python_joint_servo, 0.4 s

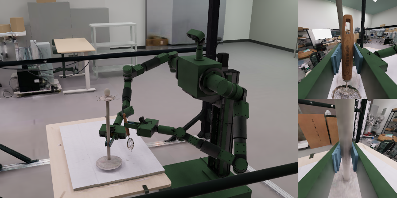R joints -15 102 -22 -54 -57 16 147, 727 197 140, 49 85 -17, 87 -50 2, 18. L joints 65 54 -49 -114 -2 18 -37, 629 244 261, 80 -60 3, -59 -80 -8, 23. Torso joints 543. Base. Camera 1043 1681 948, -33 -88 -34, -94 35 0
right.servo_j([-0.256, 1.777, -0.385, -0.948, -0.991, 0.281, 2.567])
right.gripper.move(0.018)
left.servo_j([1.136, 0.935, -0.852, -1.992, -0.030, 0.316, -0.646])
left.gripper.move(0.023)
torso.move(0.543)
base.move(0.000, 0.000, 0.000)

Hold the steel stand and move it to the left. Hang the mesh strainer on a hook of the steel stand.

right.servo_j([-0.343, 1.781, -0.273, -0.900, -1.094, 0.224, 2.527])
right.gripper.move(0.000)
left.servo_j([1.255, 1.098, -1.024, -1.919, 0.057, 0.124, -0.629])
left.gripper.move(0.000)
